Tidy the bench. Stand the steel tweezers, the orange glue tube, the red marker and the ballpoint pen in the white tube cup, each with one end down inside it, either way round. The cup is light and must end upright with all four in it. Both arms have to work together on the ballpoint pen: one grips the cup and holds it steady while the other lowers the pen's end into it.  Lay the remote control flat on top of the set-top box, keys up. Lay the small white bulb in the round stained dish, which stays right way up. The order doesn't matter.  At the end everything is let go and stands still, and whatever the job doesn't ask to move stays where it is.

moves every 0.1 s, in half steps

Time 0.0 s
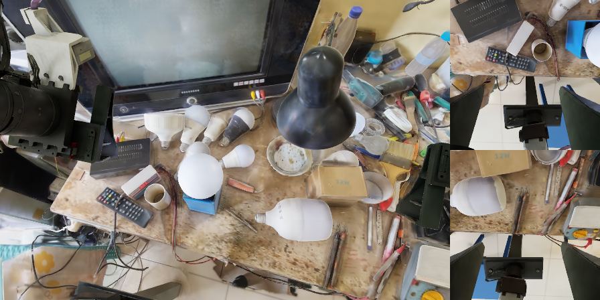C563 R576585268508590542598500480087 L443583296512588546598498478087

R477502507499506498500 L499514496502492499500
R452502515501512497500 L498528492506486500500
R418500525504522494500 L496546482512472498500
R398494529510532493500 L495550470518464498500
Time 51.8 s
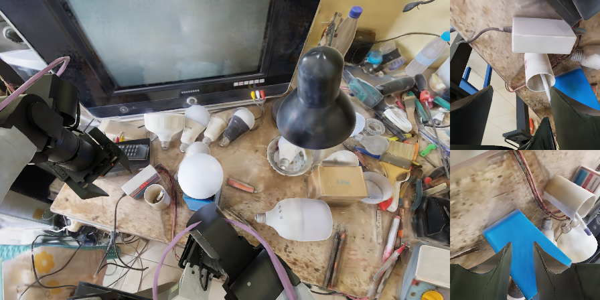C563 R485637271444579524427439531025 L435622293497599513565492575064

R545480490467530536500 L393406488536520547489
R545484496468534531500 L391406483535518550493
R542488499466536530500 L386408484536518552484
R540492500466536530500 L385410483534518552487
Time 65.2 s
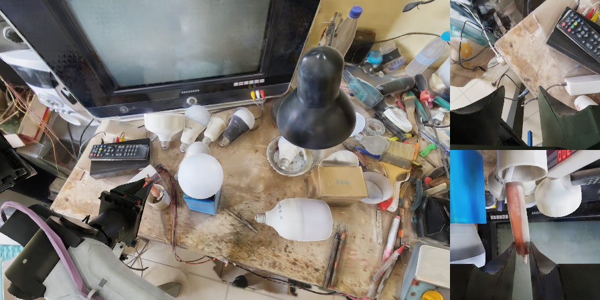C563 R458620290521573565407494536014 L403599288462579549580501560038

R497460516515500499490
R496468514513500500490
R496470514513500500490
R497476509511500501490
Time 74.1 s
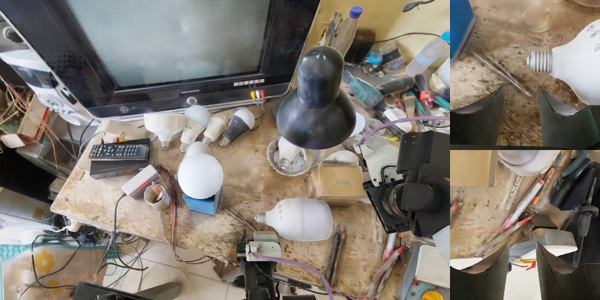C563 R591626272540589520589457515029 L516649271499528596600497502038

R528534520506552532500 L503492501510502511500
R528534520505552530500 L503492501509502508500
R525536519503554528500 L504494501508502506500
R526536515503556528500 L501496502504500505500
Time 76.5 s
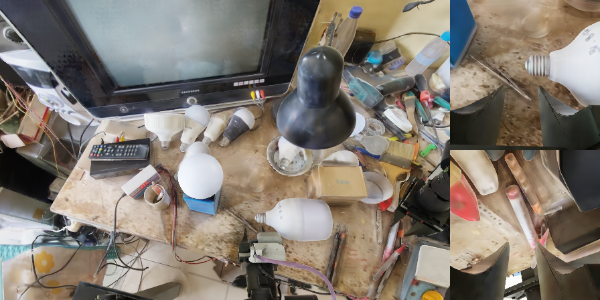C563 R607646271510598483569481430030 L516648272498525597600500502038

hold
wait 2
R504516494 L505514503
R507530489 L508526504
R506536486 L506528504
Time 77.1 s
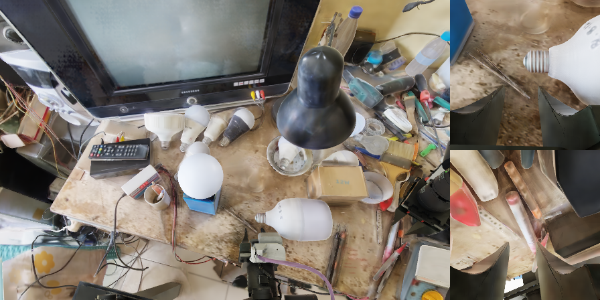C563 R608647271511598485568481429030 L517650272498525597600500502038

R498542480493498504500 L504522507
R496540480493496504500 L501516508
R494536483492494502500 L499516509
R494528483494494502500 L494514506502502506500
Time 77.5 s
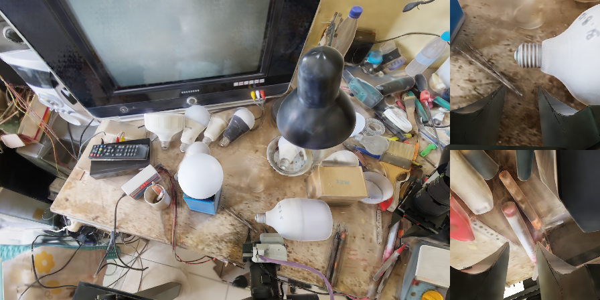C563 R609651270511598484567481429030 L519652272500525597600498501038

R496528482494494502500 L489510506501500508500
R496528482494496502500 L481510506501500510500
R496524482494496502500 L481510506501500508500
R491522486494496502492 L481508506501500508500
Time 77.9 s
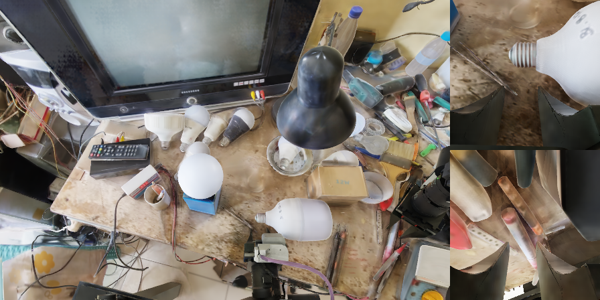C563 R609653270511598484567481429030 L520653272501524597600497500038

R489518491494496502492 L478508505501498510500
R489518491494494502492 L483506506500498506500
R489516491494494502500 L487504506
R491514490494496502500 L489504506
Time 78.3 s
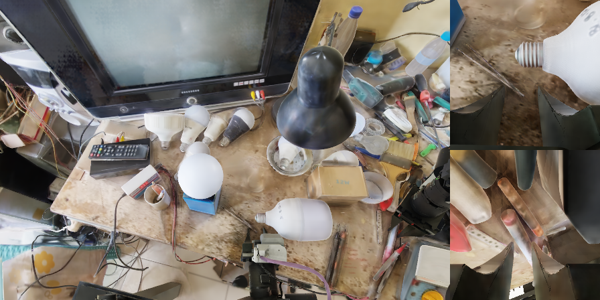C563 R609654270510598484567481429019 L518653272500523597600500500038

R491514490494496502500 L492504502
R491514490494496502500 L496504501
R491512492496496501500 L500504500
R493510492 L497504499
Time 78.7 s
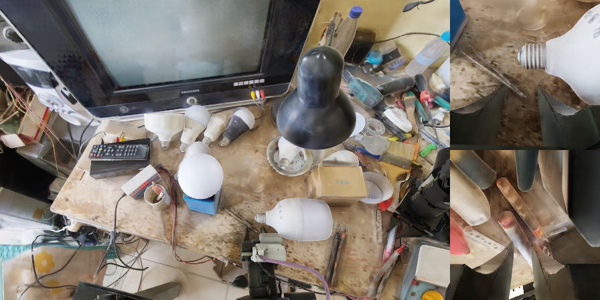C563 R608655269510598483568481429019 L518653273499523597600500501038

R494506494 L499504498
R497504497 L499504498
R497504497
R497502497 L500504500
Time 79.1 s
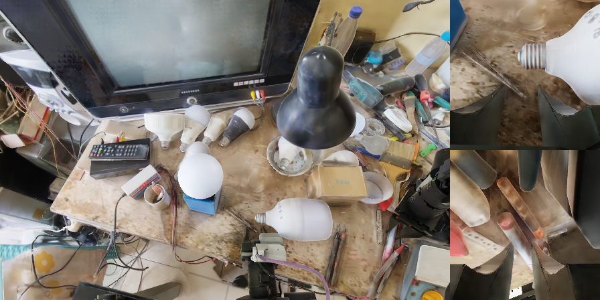C563 R608655269510598482569480430019 L518653273499523597600500501038

R497502497
R497502497
hold
R501496504
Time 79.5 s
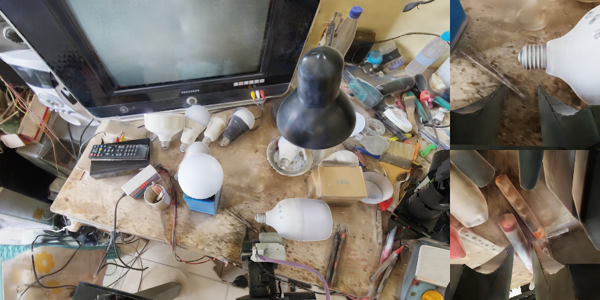C563 R608656268510598481569480430019 L518653273499523597600500501038

R501496504
R501496504
R501496504
R501496504502500499492 L499504498499500503492
R501496504502500499492 L499504498499500503492
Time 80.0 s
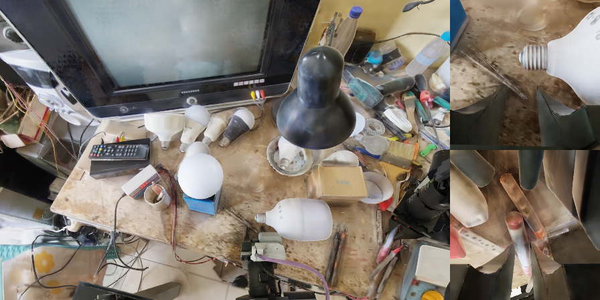C563 R608656268510598481569480430017 L518653273499523597600500501035

R501496504502500499489 L504504499500500500484
R501496504502500499490 L504504499500500500484
R501496504502500499490 L503504497500502500484
R501496504502500499494 L503504497500502500488
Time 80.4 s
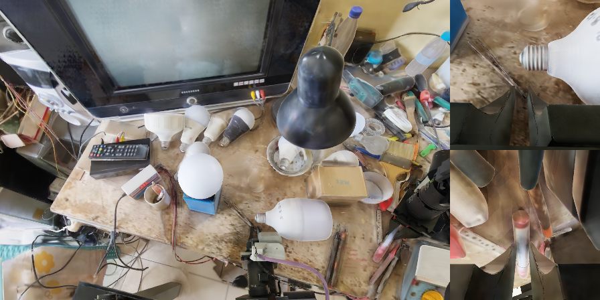C563 R607656268510598481569480430014 L518653273499523597600500501011

R501496504502500499494 L501504497499502503490
R501496504502500499494 L501504497499500503493
R501496504 L501504497
R501496504 L503504497
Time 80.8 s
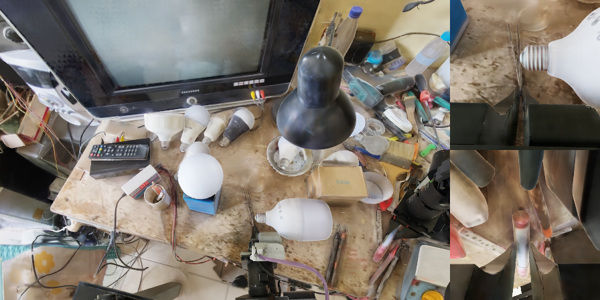C563 R607656268510598481569480430014 L518653273499523597600500501003

R501496504 L506504498
R501496504 L506504498
R501496504 L506502498
R501496504 L504504499
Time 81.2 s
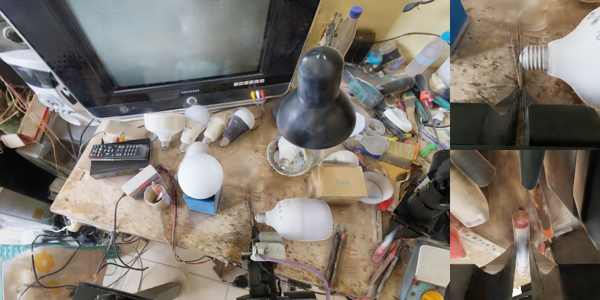C563 R607656268509598481569480430014 L518653273498523597600501501003

R503496503 L504504499
R503496503 L504504499
R503496503 L503504497
R504484505 L497492497
R502472506 L492480494499498498497
R502462508499504498490 L482468491499496498497
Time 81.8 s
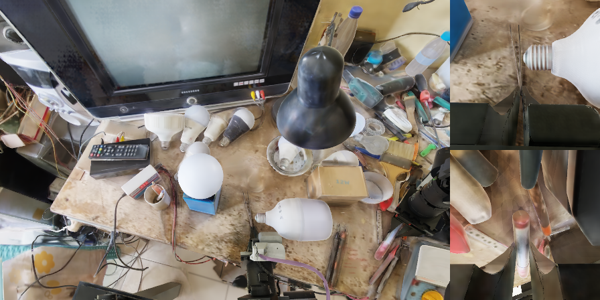C563 R608654269510598482569480430014 L515653273496524597600505502003

R503456510500508500490 L482458489499494492497
R506452513501510497490 L488446489501494483497
R504456511501510497490 L498436492505494475498
R502474506500508500490 L513436496508496472498
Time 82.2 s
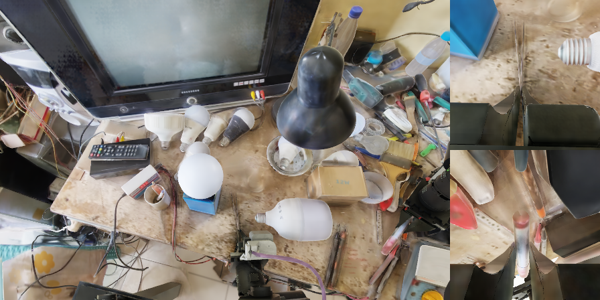C563 R609646271510598482566480428014 L507653271490529595599514506003

R501488502 L528438502513498468498
R497498499 L533440504515502470498
R496502495 L531440505517502475498
R496504495 L527440506517504480498
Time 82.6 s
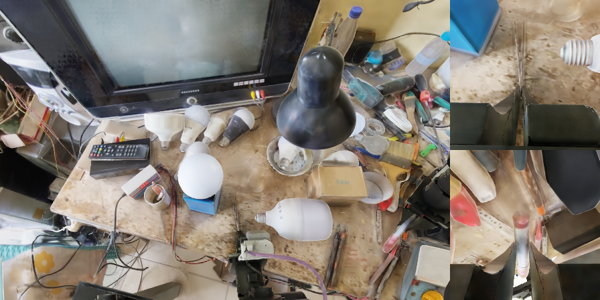C563 R609645272510598483565481427014 L508652270490531595599509508003

R496504495 L530442507519504479498
R498504494 L522446510518502484498
R499504496 L516460510516502491498
R499504496 L509474508511500496498
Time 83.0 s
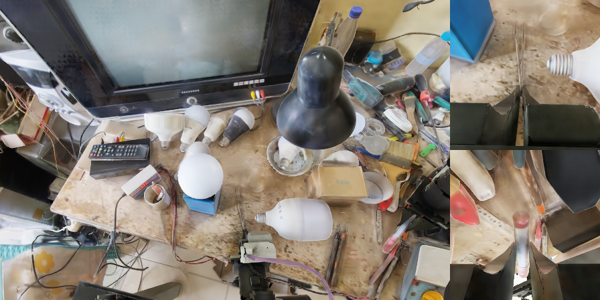C563 R609645272510598482565480426014 L511647271493527596600502507003

R499504498 L504484505508500499498
R499504498 L503490503
R499504498
R499504498
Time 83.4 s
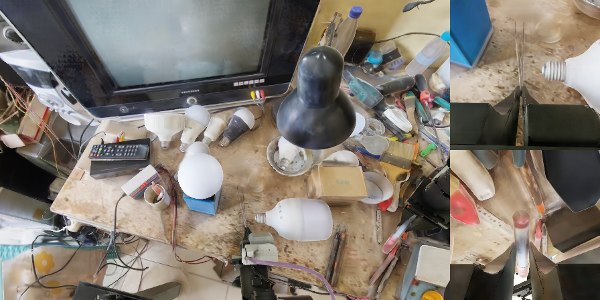C563 R609645272510598482565480426014 L512645271493524597600500507003

hold
R499504498
R499504498
hold
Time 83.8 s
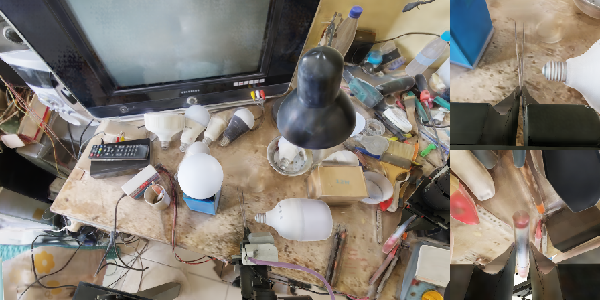C563 R609645272509598482565480426014 L511645271493524597600500507003

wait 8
R486480502505498496490 L498484480494504496498
R473460507511496494490 L496466461489508493498
R437432512524494488490 L485452429478510484498
R410404521539492483490 L473450410470510478498
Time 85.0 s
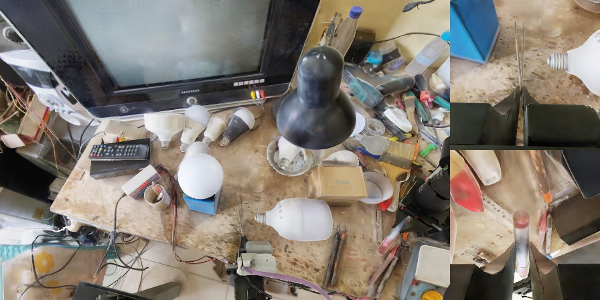C563 R603642271511598485566481428014 L508638264498530595600502501002

R389394521550490480490 L456456415466502473498
R382404517553490481490 L443462428464494472498
R373426503548490487490 L425466457465484476498
R370440496547490489490 L414468475467478481498
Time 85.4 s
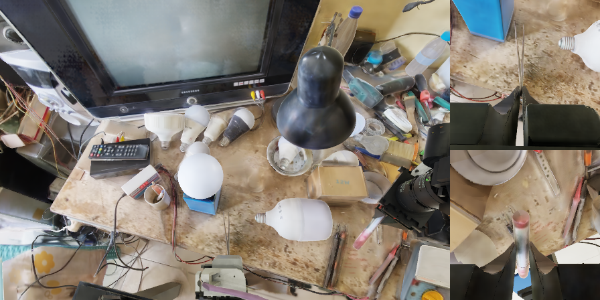C563 R583628274521597513572494431014 L498627254502545589599490503002

R369450490546490492490 L407472499468472487498
R369452490546492492490 L405476512470470493498
R372454489544492492490 L396482529472466498498
R379456489544494492490 L390484538473466502498
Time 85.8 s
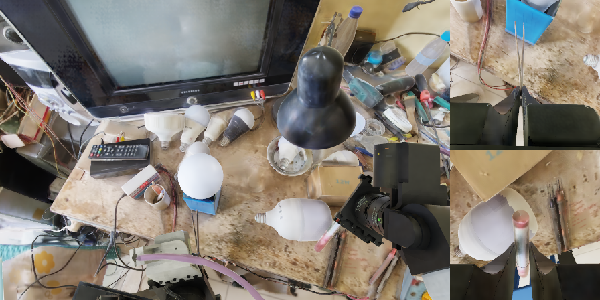C563 R558621273520591537580507440014 L483619257492558581596483522002

R386454491543496490490 L384488546473466509498
R390450491543496490490 L377490550471470516498
R394446497545498490490 L376492551471476522498
R398444502547498489490 L381492547470482524498
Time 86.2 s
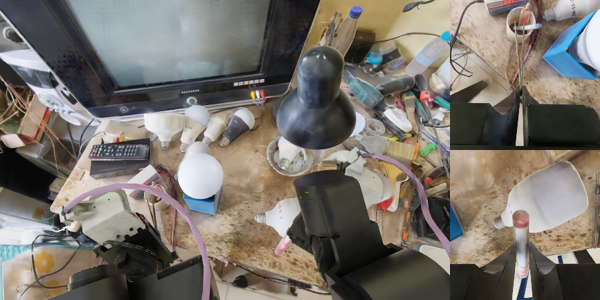C563 R534615271517581556587514453014 L462614267473567569587486548002

R400444509549498490490 L390490544472490524498
R400440516553498489490 L397486544473494521498
R400444522553496489490 L399478545475496519498
R399446526555496487490 L400474547474498517498
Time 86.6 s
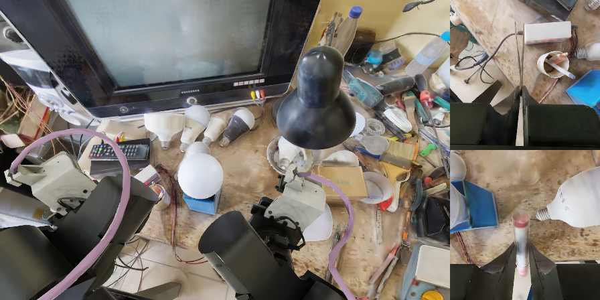C563 R513611271513566574593518467014 L443610275458571557577494563002

R398446529556494486490 L399472552476500512498
R396448529556494486490 L398472556477502507498
R394454530554492485490 L398478560477504501498
R393458528553492481490 L399482566481504494498
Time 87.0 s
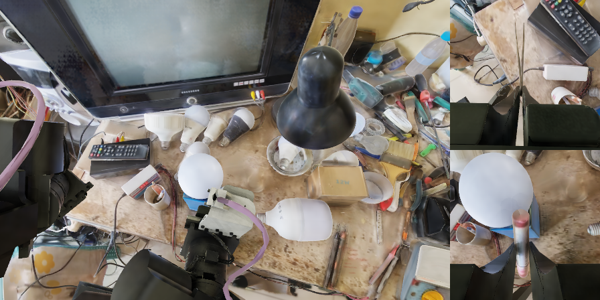C563 R490609275506545589596522482014 L423604284451574547568499573002

R402464529547492476490 L440494549485512492498
R411468529544494473490 L480500530490518495498
R426470532539496471490 L503502516495518497498
R435474532534498468490 L501500516497510499498
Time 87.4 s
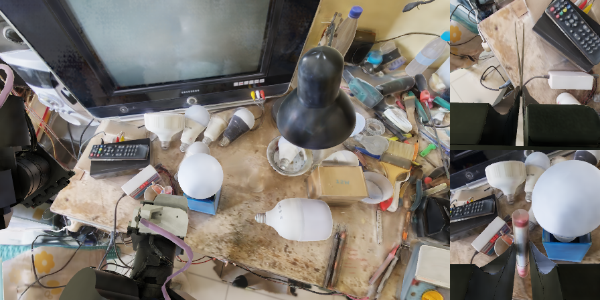C563 R470608280501523597597522494014 L418604287455577545571501570002

R447476532529500467490 L499500515499506498498
R452478532527500466490 L497500516
R464484531523502467490 L497500511
R472492530521504468490 L498500507
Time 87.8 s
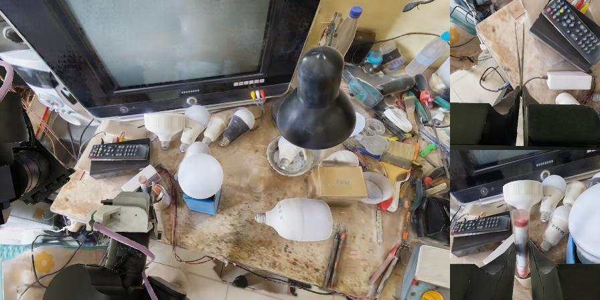C563 R460608286500507600599516498014 L418604289456578545573501569002

R489490518514504472490
R503488510507504477490
R508478504504504486490
R507476502503504497490
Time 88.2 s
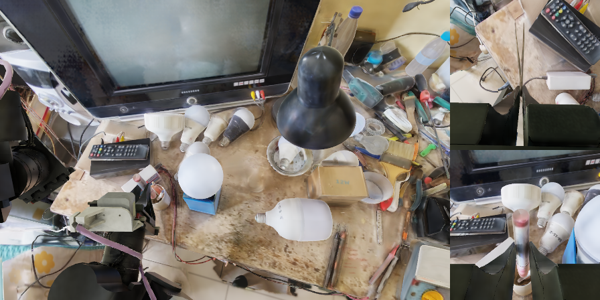C563 R459609288501504600600504499014 L418604289456578546573501568002

R505476503
R504476501503504501490
R503478501
R503482501
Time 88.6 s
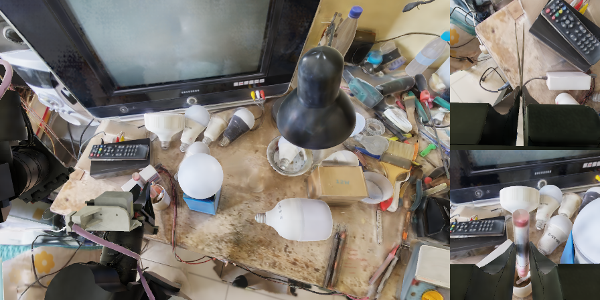C563 R459608288502503600600504498014 L418604289456578546573501568002

R503486501
R502490499
R502490499
R502492499
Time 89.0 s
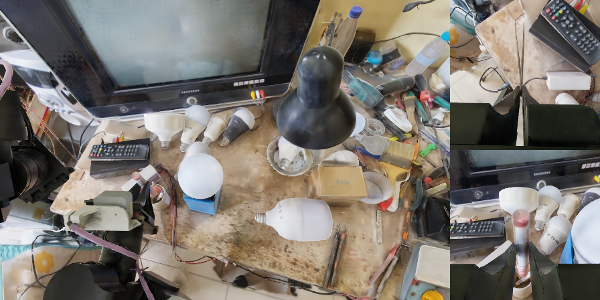C563 R459608288502503600600503498014 L418604289456578546573501568002

R502492499
R501492497
R501492497
R502492499
hold
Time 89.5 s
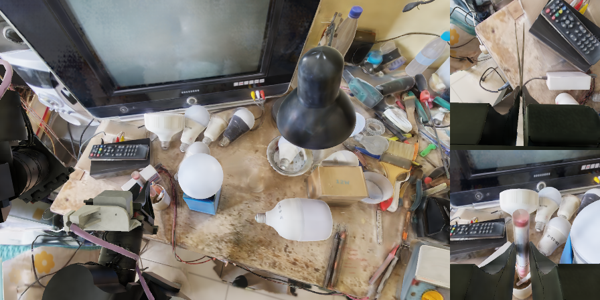C563 R459606288502503600600504498014 L418604289456578546573501568002

hold
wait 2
R492512502497500499490
R485520507494498500490
R480530509492498502490
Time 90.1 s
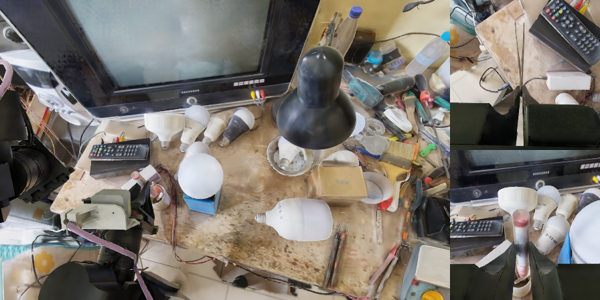C563 R459607288503505600600502497014 L418604289456578546573501568002

R476542510493496504490
R479564507495496504490
R483586506
R486598502
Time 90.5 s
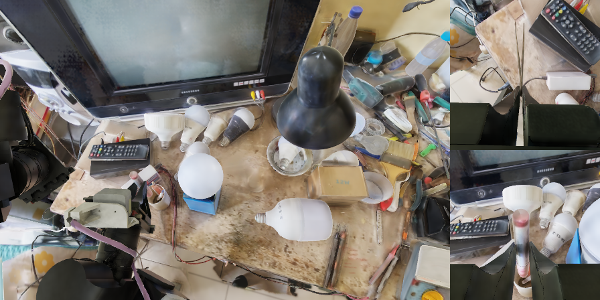C563 R457609289502505600600507497014 L418604289456578546573501568002

R494606500494498494490
R497594499493498490490
R499588496494498489490
R499582496496498493490
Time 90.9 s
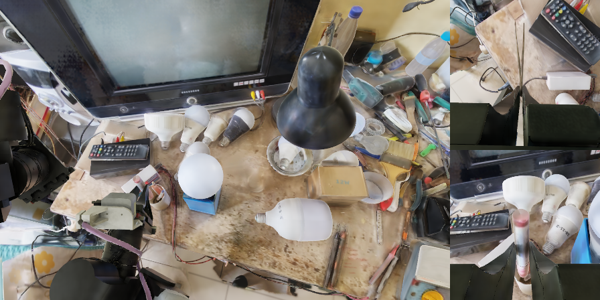C563 R456615289502505600600509497014 L418604289456578546573501568002

R501584496494498489490
R503586497494498487490
R503578497494498489490
R505576496494498489490
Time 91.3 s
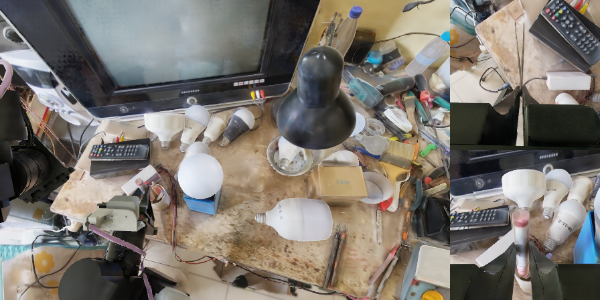C563 R456619289502505600600509497014 L418604289456578546573501568002

R504572494494498489490
R504572494494498487490
R505572496494498489490
R505568496494498489490
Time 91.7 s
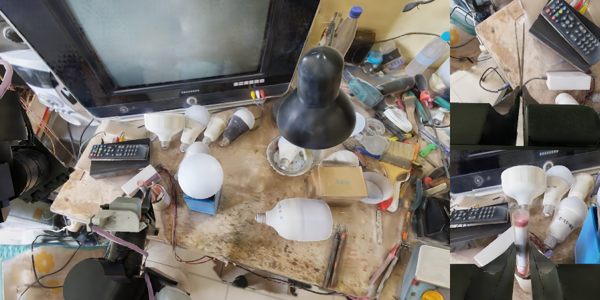C563 R456622289502505600600509497014 L418604289456578546573501568002

R507564496494498487490
R507560496494498489490
R507558496494498489490
R504558494494498489490
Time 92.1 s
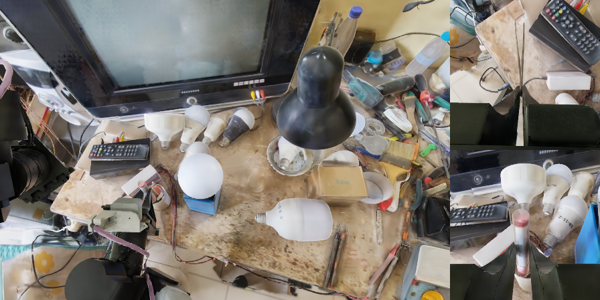C563 R456623289502505600600508497014 L418604289456578546573501568002

R504556494494498489490
R505548496495498491490
R501526497
R497506499
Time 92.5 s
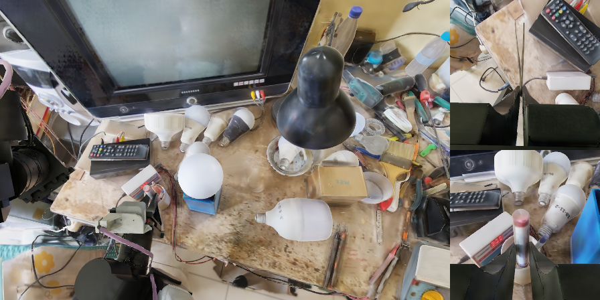C563 R457630289503507600600503497014 L418604289456578546573501568002

hold
hold
hold
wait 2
R500500500500500500514
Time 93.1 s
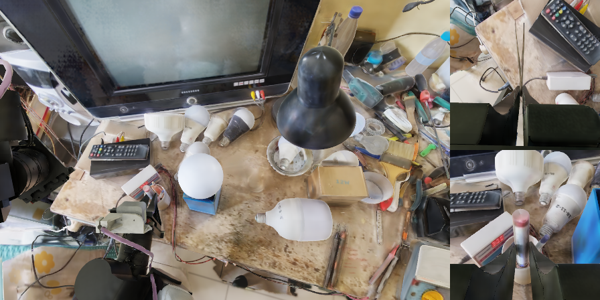C563 R457630289502507600600504497014 L418604289456578546573501568002

R500500500500500500512
R500500500500500500509
hold
hold
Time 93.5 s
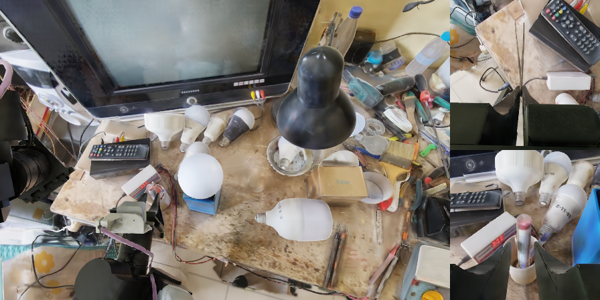C563 R457630289502507600600504497025 L418604289456578546573501568002

hold
R499500498
hold
R500498494
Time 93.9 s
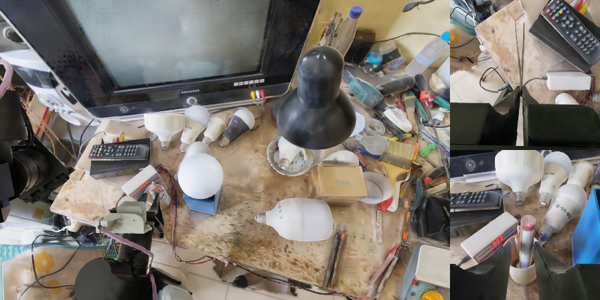C563 R457630289502507600600504497025 L418604289456578546573501568002

R499498490
R498498486
R498498488
R499496492
R503496495
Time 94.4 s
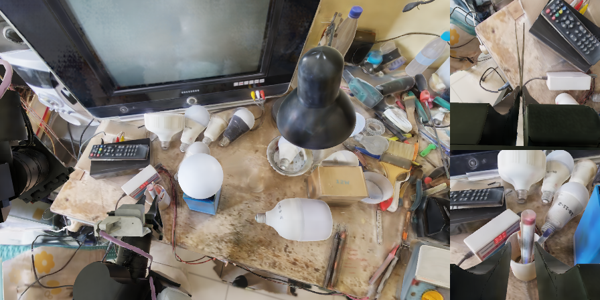C563 R456630287501507600600504498025 L418604289456578546573501568002

R503496495
R503496495
R503496495
R503494497
R504494499
R504494499
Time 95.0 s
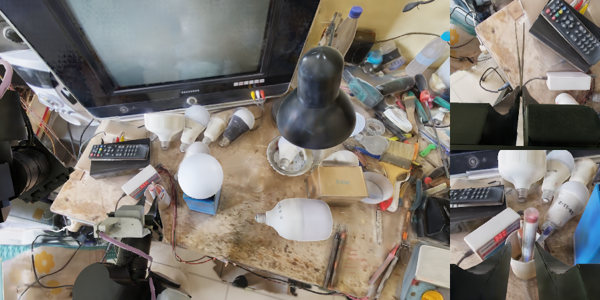C563 R456630287501507600600504499025 L418604289456578546573501568002

R504492499
R502492499
R502492499
R500492500
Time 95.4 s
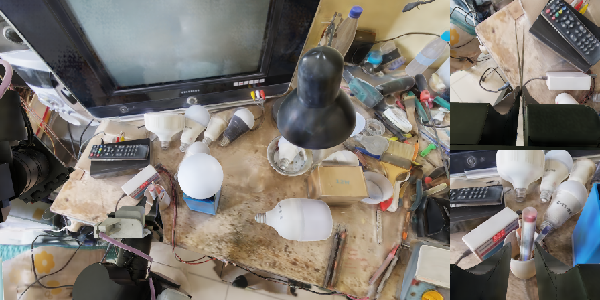C563 R456630287502507600600503498025 L418604289456578546573501568002

R500492500
R500490494501490502500 L504502501499498498498
R499488485501478502500 L508502499498496494498
R499484477499474503500 L515502499497492490498
R498482473497472499500 L520500498496490487498
